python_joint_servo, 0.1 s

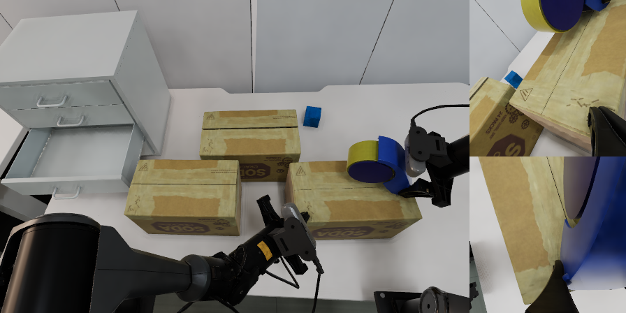R joints -22 87 -50 23 61 -107, 255 -311 178, 8 34 -94, 97 -25 -1, 58. L joints -86 108 -37 -44 -44 45, 174 -86 166, 62 -67 -41, -78 -47 -41, 0. Camera -11 9 705, 53 8 -84, 3 -100 -8
right.servo_j([-0.376, 1.515, -0.873, 0.398, 1.063, -1.862])
right.gripper.move(0.058)
left.servo_j([-1.501, 1.877, -0.652, -0.763, -0.768, 0.793])
left.gripper.move(0.000)

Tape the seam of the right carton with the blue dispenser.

right.servo_j([-0.276, 1.497, -0.839, 0.414, 1.023, -1.794])
right.gripper.move(0.018)
left.servo_j([-1.502, 1.879, -0.637, -0.749, -0.763, 0.783])
